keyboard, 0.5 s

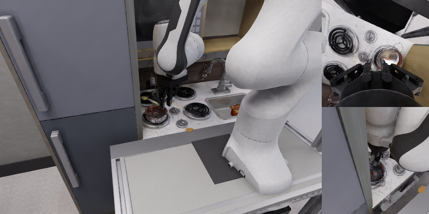R 21 449 677, 2 100 3, -78 3 -62, 28. Camera 588, 0 57 82, 100 0 0

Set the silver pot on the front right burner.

> s1
